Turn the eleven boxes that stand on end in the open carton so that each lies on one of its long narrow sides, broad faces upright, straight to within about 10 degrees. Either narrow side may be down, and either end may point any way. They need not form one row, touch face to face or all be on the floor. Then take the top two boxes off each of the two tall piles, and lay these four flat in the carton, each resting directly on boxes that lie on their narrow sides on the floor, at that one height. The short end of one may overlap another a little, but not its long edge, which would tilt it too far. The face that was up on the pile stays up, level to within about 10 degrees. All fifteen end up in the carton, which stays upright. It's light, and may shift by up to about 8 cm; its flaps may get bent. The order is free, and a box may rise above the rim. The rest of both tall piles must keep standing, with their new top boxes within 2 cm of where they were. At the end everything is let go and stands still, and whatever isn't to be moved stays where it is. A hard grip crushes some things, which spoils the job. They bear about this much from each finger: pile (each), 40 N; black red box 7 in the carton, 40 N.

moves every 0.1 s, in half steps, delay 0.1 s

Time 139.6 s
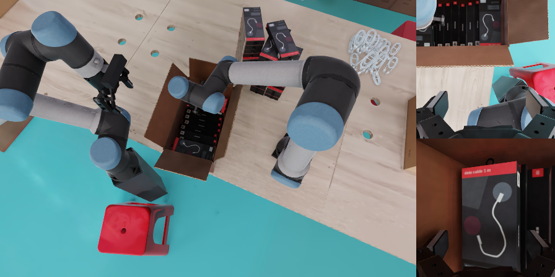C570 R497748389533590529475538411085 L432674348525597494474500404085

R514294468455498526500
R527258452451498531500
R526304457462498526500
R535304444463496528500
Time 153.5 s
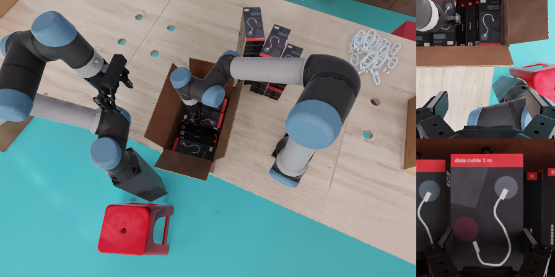C570 R492754370524597493474499403069 L432674348525597494474500404085

R503512522
R505508525
R505506525
R506506520
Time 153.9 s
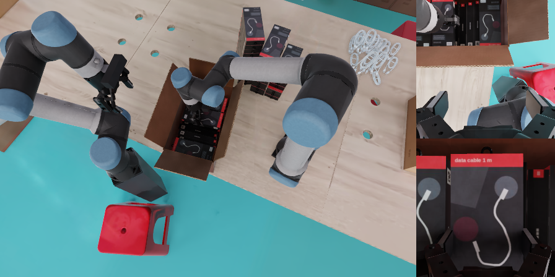C570 R492756372524597493474499403069 L432674348525597494474500404085

R505506514
R502506510500500500516
R502506506500500500516
R502504506500500500516
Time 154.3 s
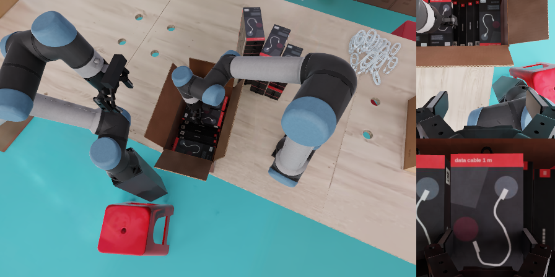C570 R493756373524597492474499403069 L432674348525597494474500404085

R501504504500500500516
R501492504500500500515
R501478504
R501466504
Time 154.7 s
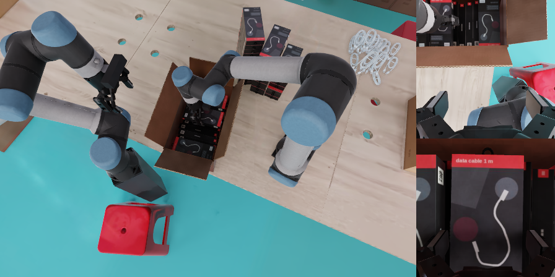C570 R493757373524597492474499403084 L432674348525597494474500404085

R501458504
R499462506
R499472506
R499480506
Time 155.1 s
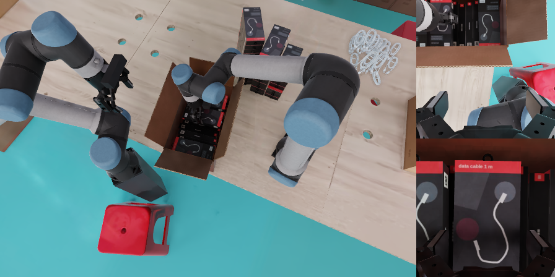C570 R493753373525597492474499403085 L432674348525597494474500404085

R498486504
R496490505
R496492505
R498492504
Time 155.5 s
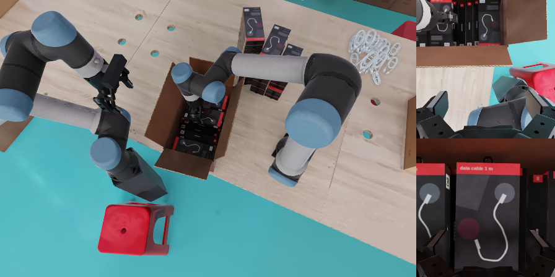C570 R493752374524597492474499403085 L432674348525597494474500404085

R498494504
hold
hold
hold
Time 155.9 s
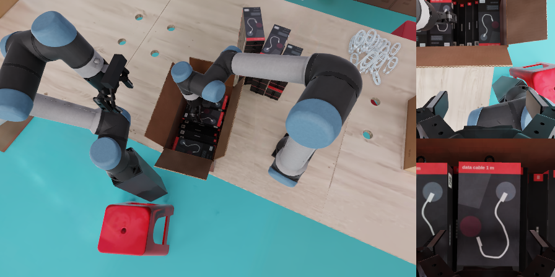C570 R493751374524597493474499403085 L432674348525597494474500404085

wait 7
R502472506499500503500
R506394520501500509500
R522292531504500517500
R546204531506500523500
R546242524506500520500
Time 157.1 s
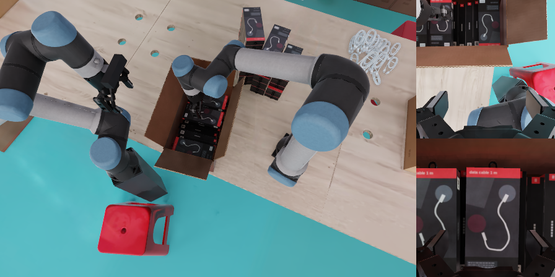C570 R493740376521597493474499403085 L432674348525597494474500404085

R566230508508500522500
R565278496507500517500
R553340492506500513500
R536396492503500508500
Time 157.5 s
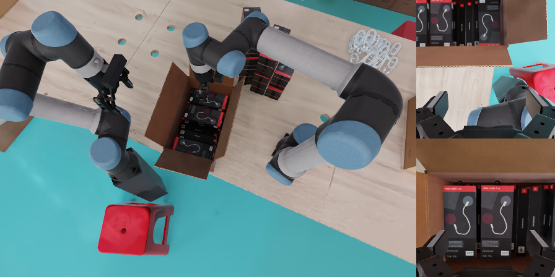C570 R500709378513599496475499403085 L432674348525597494474500404085

R521442495
R510470498
R504484499
R502492499
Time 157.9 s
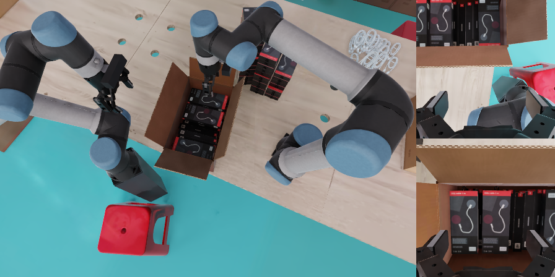C570 R503700378511599497475499403085 L432674348525597494474500404085

R500494500
hold
hold
hold
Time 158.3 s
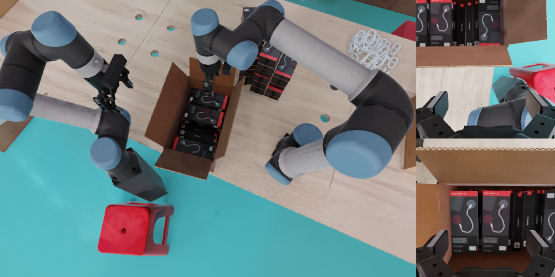C570 R504699378510599497475499403085 L432674348525597494474500404085

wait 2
R501502512500506500500
R506496547499522498500
R516488601498546497500
R532482663495572496500
R558476720493598493500
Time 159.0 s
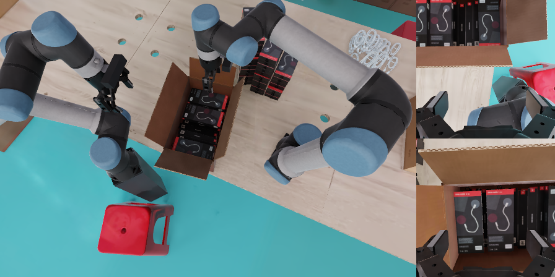C570 R504698383510599496467499406085 L432674348525597494474500404085

R591472765490620492500
R581480716493598493500
R612480732490606492500
R640484734489610491500
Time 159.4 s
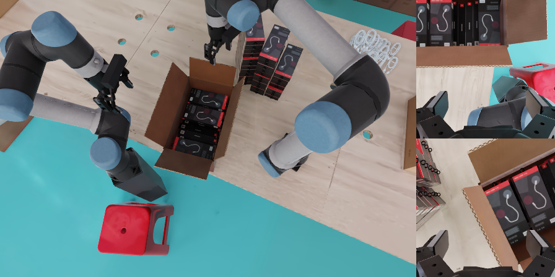C570 R512695410509599488431498428085 L432674348525597494474500404085

R619488685490588492500
R642490688490594492500
R652492677490590492500
R654494663491586494500
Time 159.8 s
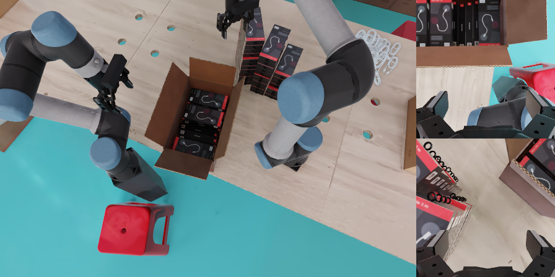C570 R527693434506598481408498461085 L432674348525597494474500404085

R634498631492570496500
R595500588493550497500
R560502551496530498500
R531502527497516499500
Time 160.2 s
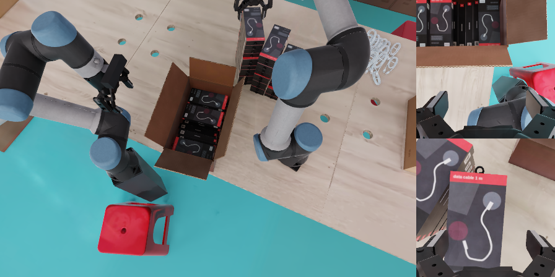C570 R543692451502597477400499490085 L432674348525597494474500404085

R515502511497508499500
R506502505
R502504503
hold
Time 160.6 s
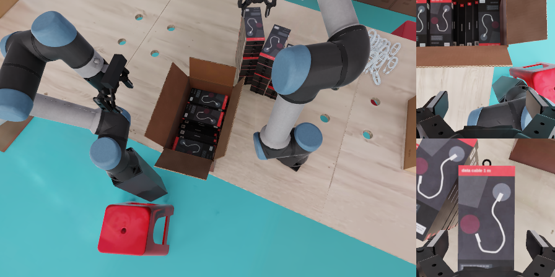C570 R545692453501597476400500495085 L432674348525597494474500404085

hold
hold
hold
hold
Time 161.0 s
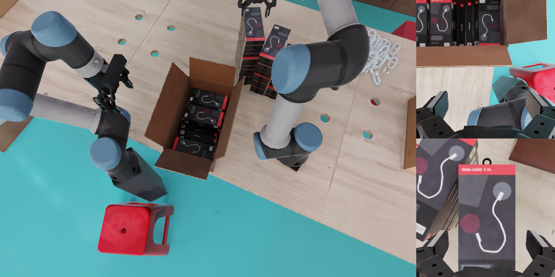C570 R546692453501597475400500496085 L432674348525597494474500404085

hold
R501510497
R501522497
R501532497
R501538497
R501538497
R502536496
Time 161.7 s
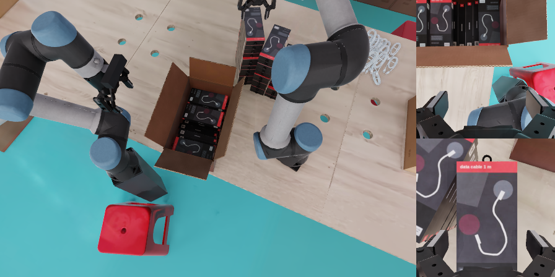C570 R546696453501597475400500496085 L432674348525597494474500404085

R501532494
R501530494
R501526494
R502522496
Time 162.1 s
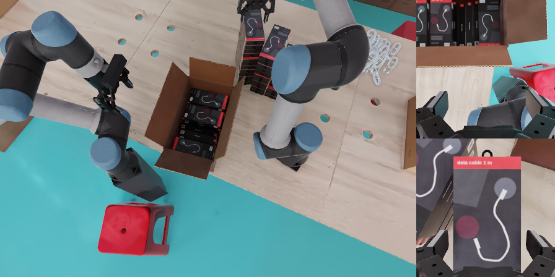C570 R546700453501597475400500496085 L432674348525597494474500404085

R501518497
R501514497
R501510497502500499470
R501508497502500499470
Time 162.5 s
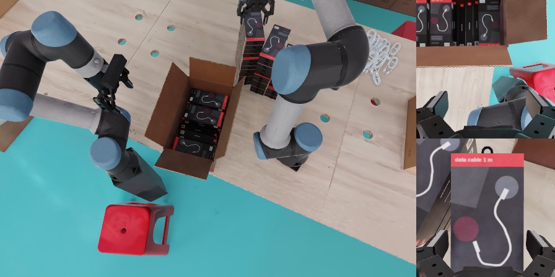C570 R546702453501597475400500496085 L432674348525597494474500404085

R501504497502500499470
hold
R501500497500500500479
R501498497500500500486
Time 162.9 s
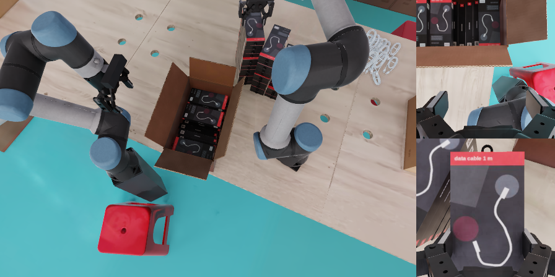C570 R546703453501597476400500496068 L432674348525597494474500404085

R501488497500500500488
R501476497500500500488
R501464497500500500488
R499464498
R500470500
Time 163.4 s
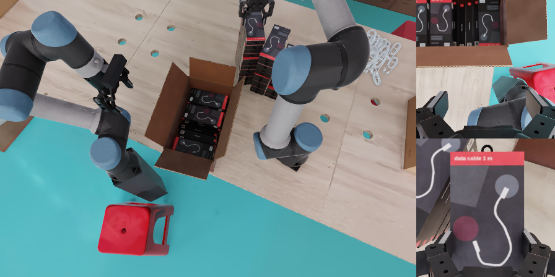C570 R546701453501597475400500496067 L432674348525597494474500404085

R498480501
R498486501
R498490501
R498492501
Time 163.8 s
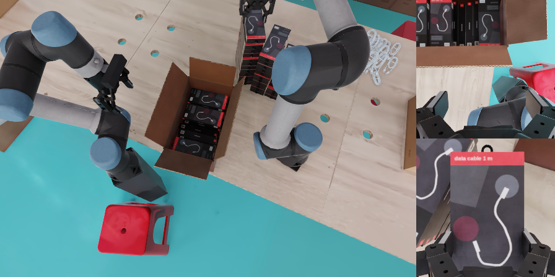C570 R546699453501597475400500496067 L432674348525597494474500404085

R499494503
R501496502
hold
hold
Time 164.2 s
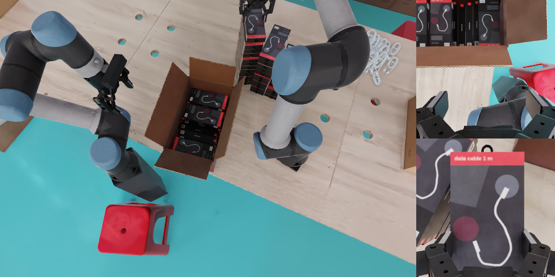C570 R546698453501597476400500496067 L432674348525597494474500404085

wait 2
R490502492500496500490
R460502470500486500490
R416504434500470500490
R367508388500450500490
R324512337500432500490
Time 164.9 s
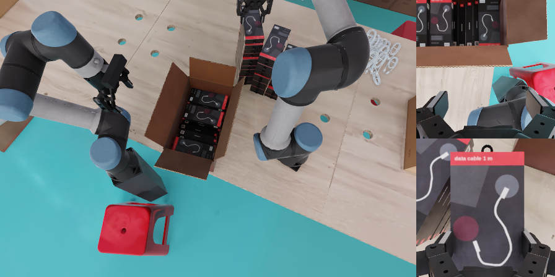C570 R541697450502597476400500491067 L432674348525597494474500404085

R353510358500442500490
R338514318500430500490
R333516280500418500490
R367514315500432500490
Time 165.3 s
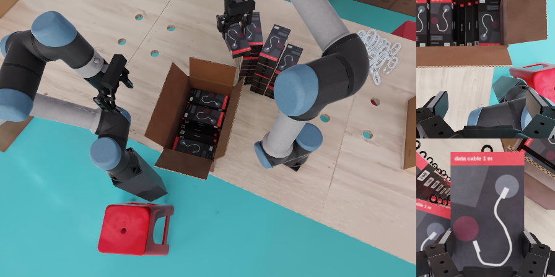C570 R522698432508597478406500465067 L432674348525597494474500404085

R365516273500420500490
R376520240500412500490
R407516287499430498490
R417520261499422498490
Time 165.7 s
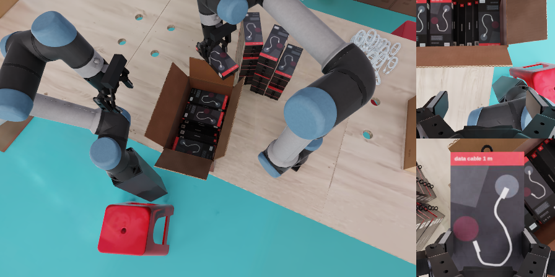C570 R505700405515597482423500437067 L432674348525597494474500404085

R435520248499418498490
R456518299499434498490
R469520290500432500490
R484520302500436500490
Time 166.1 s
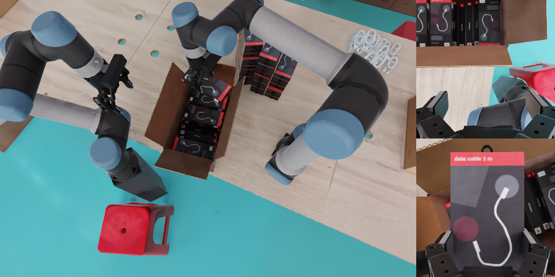C570 R496701378520597487446500416067 L432674348525597494474500404085

R495518316500440500490
R501516354500452500490
R504512400499466498490
R505510441499480498490
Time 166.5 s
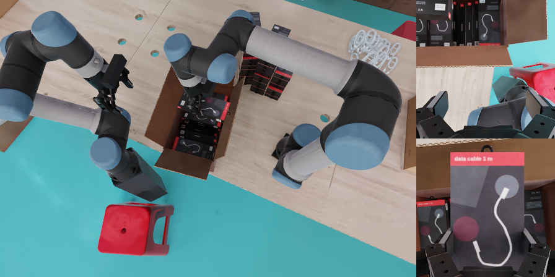C570 R495703357523597492468500405067 L432674348525597494474500404085

R503508469499490498490
R503506483
R502506492
R503506493
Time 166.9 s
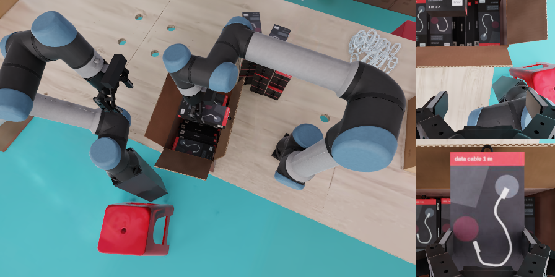C570 R495703351523597493474500403067 L432674348525597494474500404085

R502506496
R502504499
hold
hold
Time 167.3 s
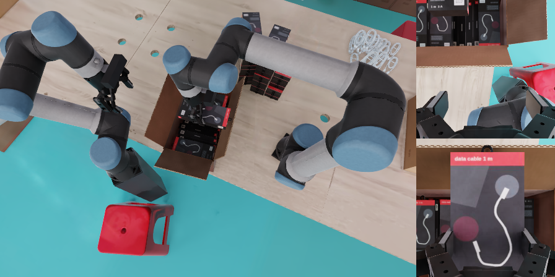C570 R495704351524597493474500403067 L432674348525597494474500404085

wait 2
R491520504
R474572511
R455642516
R445712519
R449756514
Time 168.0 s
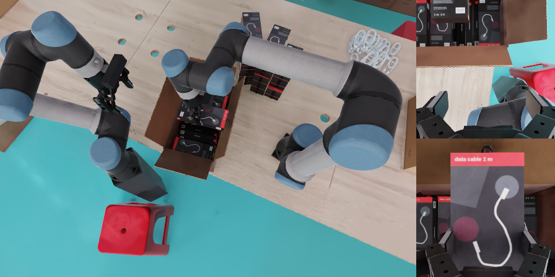C570 R493711352524597493474500403067 L432674348525597494474500404085

R462710509
R477700502
R489656498
R495610496
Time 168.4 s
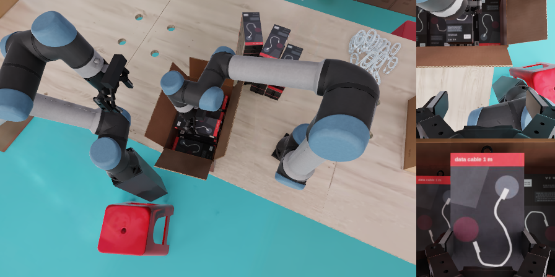C570 R487738353524597493474500403067 L432674348525597494474500404085

R498570497
R501538497
R499518498
R499508498
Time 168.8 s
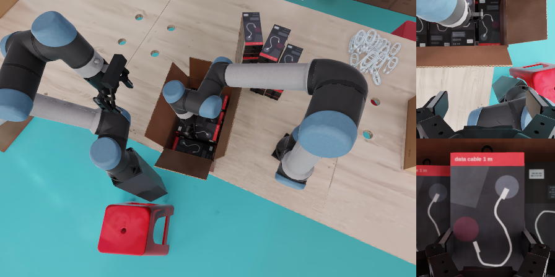C570 R487749353524597493474500403067 L432674348525597494474500404085

hold
R500496500
R500494500
R500494500
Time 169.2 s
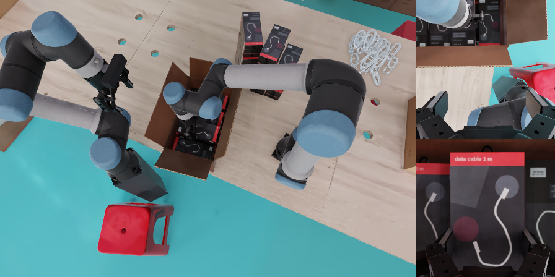C570 R487750353524597493474500403067 L432674348525597494474500404085

R500494500
R498494501
R498494501
R498494501
R498496501
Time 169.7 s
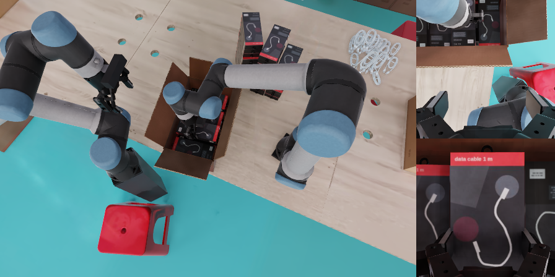C570 R487750353524597493474499403067 L432674348525597494474500404085

hold
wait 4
R500512500
R500522500
R500532500
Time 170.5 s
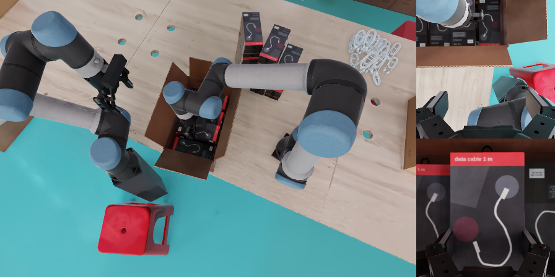C570 R487749353524597493474500403067 L432674348525597494474500404085

R503538501
R504540499
R504540499
R504538499
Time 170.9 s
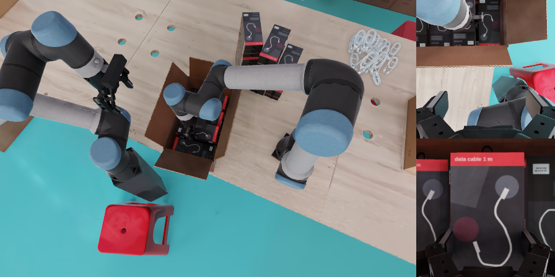C570 R487752353523597493474500403067 L432674348525597494474500404085

R504532499
R506528498
R506524498
R506520498498500497518
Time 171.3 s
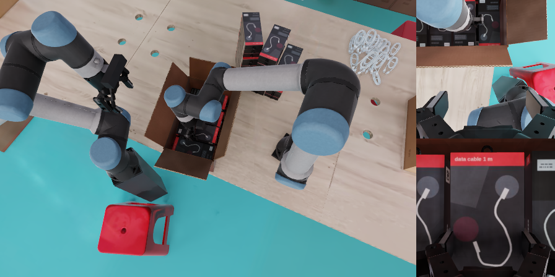C570 R486755353523597494474500403067 L432674348525597494474500404085

R504516499498500497518
R504512499498500497518
R504510499499500498518
R504496499499500498516
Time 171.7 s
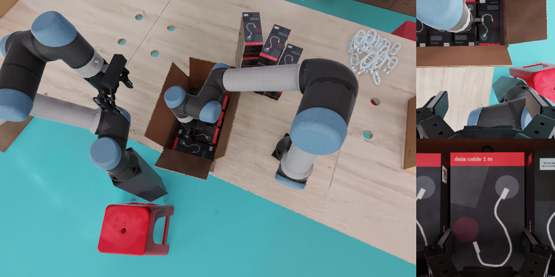C570 R487757353523597493474499403076 L432674348525597494474500404085

R504482499
R504472499
R503462501
R501468502
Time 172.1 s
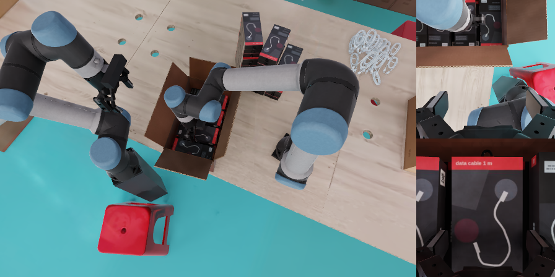C570 R487755353524597493474499403085 L432674348525597494474500404085

R501476502
R501484502
R501490502
R499496503
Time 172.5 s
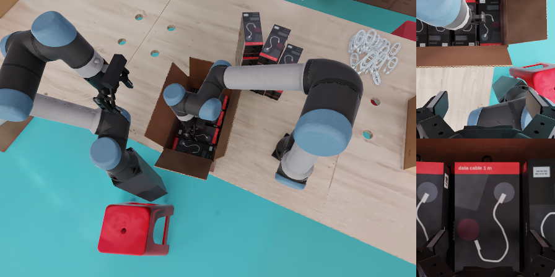C570 R487752353524597493474499403085 L432674348525597494474500404085

R498498501
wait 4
R501480504499500503500
R500418514502500506500
R510334525504500512500
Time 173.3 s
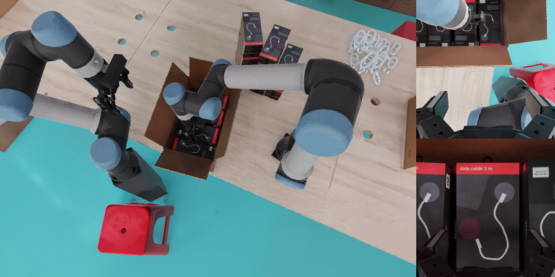C570 R487751353524597493474499403085 L432674348525597494474500404085

R528252529505500518500
R529282524504500517500
R553254517505500518500
R569260505505500518500
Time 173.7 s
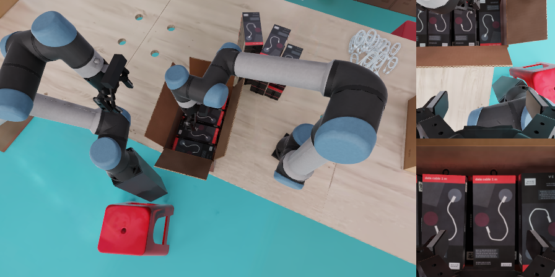C570 R489728356518598494474499403085 L432674348525597494474500404085

R570292500506500515500
R555348496505500511500
R538404495503500508500
R522448497
